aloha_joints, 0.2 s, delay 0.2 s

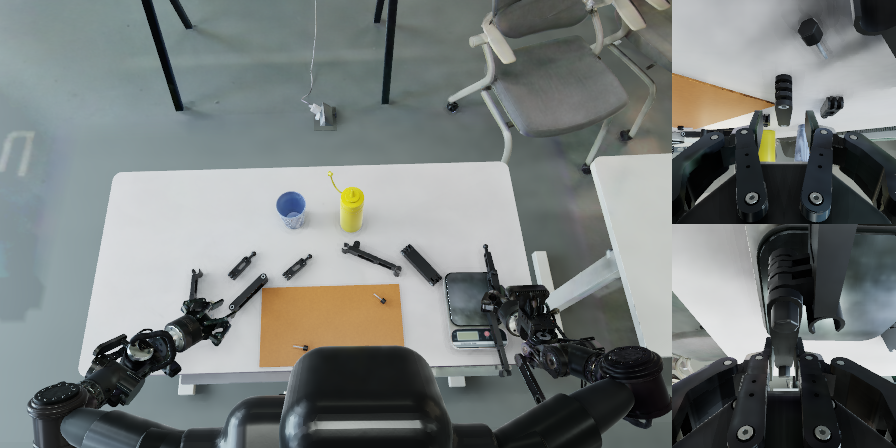R joints 50 -56 -22 84 -75 -19 -12, 377 -405 78, 66 3 -75, -4 100 0, 20. L joints -24 52 -11 -74 -60 -18 15, 335 291 54, 56 -52 -64, 68 74 0, 43. Camera 34 -2 1272, 41 1 -91, 0 -100 -1
[-0.415, 0.901, -0.195, -1.285, -1.049, -0.313, 0.266, 0.49, 0.876, -0.982, -0.385, 1.463, -1.302, -0.333, -0.205, 0.23]

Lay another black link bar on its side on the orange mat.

[-0.415, 0.901, -0.195, -1.285, -1.049, -0.313, 0.266, 0.51, 0.859, -0.959, -0.382, 1.433, -1.297, -0.347, -0.196, 0.08]
